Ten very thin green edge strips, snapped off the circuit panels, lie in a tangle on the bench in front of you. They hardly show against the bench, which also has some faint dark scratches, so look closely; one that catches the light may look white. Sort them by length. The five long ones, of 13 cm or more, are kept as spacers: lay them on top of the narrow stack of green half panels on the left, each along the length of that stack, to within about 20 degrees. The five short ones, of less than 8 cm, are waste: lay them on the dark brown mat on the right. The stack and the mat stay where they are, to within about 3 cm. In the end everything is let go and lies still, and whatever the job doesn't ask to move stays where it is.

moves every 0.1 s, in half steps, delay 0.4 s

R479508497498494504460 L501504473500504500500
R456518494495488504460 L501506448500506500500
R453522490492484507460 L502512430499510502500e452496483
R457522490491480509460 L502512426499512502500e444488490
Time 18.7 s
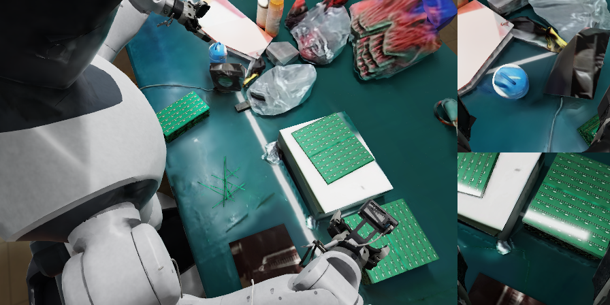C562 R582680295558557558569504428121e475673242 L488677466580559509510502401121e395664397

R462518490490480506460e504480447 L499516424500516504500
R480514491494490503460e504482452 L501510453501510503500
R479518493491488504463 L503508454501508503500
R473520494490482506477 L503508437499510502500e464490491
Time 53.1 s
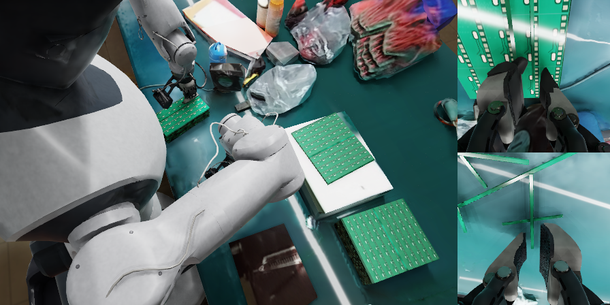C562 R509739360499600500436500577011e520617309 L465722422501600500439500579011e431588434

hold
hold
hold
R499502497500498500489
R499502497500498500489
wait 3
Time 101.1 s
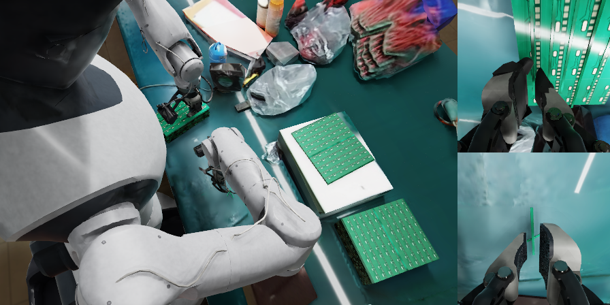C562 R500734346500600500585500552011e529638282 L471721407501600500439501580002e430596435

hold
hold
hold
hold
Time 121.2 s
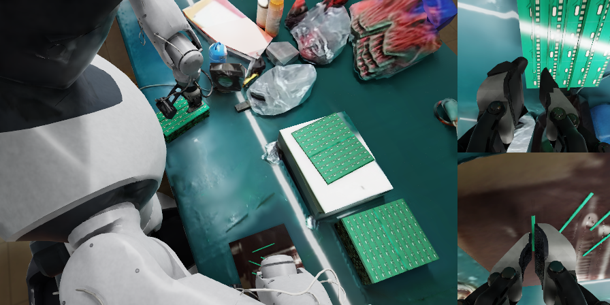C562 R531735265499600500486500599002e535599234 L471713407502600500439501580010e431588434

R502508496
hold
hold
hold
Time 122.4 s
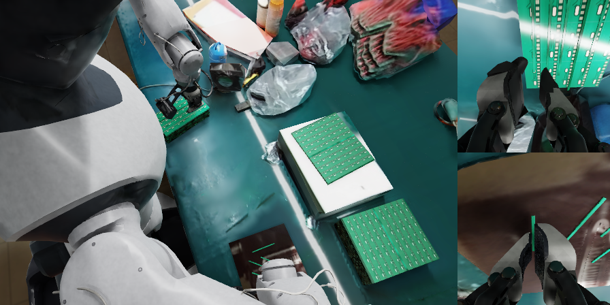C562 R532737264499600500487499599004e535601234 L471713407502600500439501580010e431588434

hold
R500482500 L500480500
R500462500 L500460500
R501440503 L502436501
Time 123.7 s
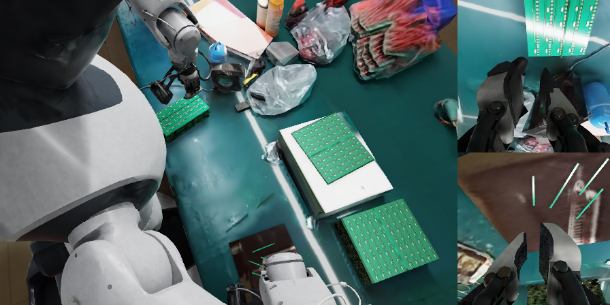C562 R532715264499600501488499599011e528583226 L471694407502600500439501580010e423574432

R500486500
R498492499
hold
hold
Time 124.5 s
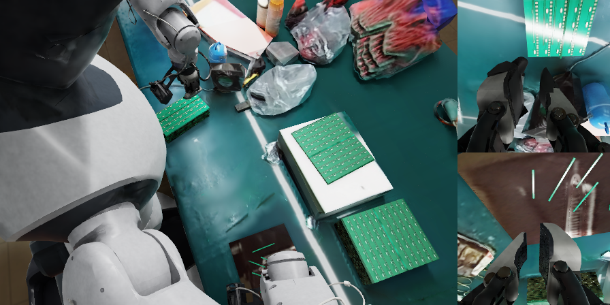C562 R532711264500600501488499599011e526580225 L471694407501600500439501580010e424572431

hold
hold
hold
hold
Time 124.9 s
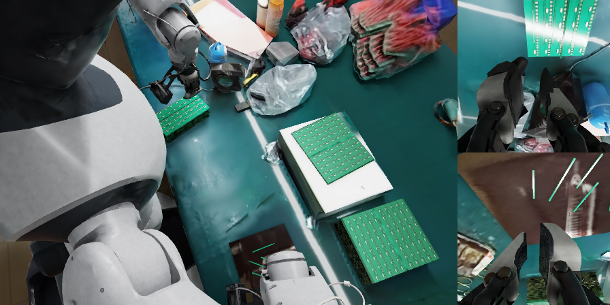C562 R532711264499600501487499599011e526579225 L471694407501600500439501580010e424572431

hold
hold
hold
hold
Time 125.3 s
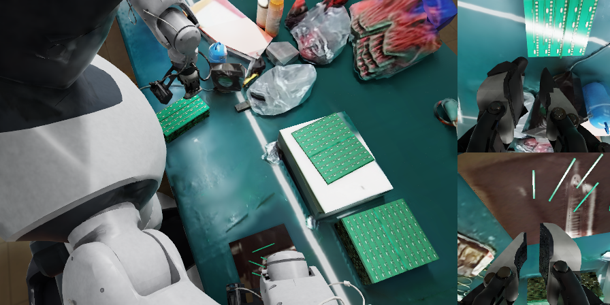C562 R532711264499600501487499599011e526579225 L471694407501600500439501580010e424572431

hold
hold
hold
hold
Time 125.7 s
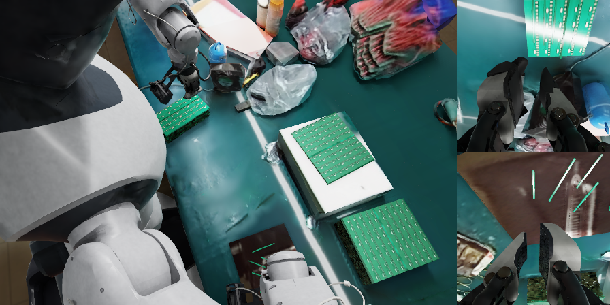C562 R532711264499600501487499599011e526579225 L471694407501600500439501580010e424572431

done
